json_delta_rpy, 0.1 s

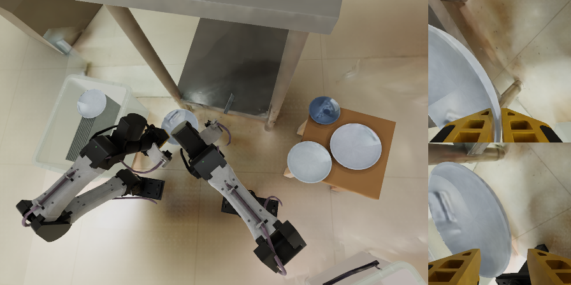R 190 -2 381, 38 45 -81, -52 -62 -59, 37. L 188 98 361, 40 -36 -84, -60 59 -54, 3. Camera 31 -214 1126, 21 17 -96, 17 -98 -14

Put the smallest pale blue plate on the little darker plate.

{"right": {"position": {"x": 0.7, "y": 1.1, "z": -2.0}, "grip": 0.40}, "left": {"grip": 0.00}}
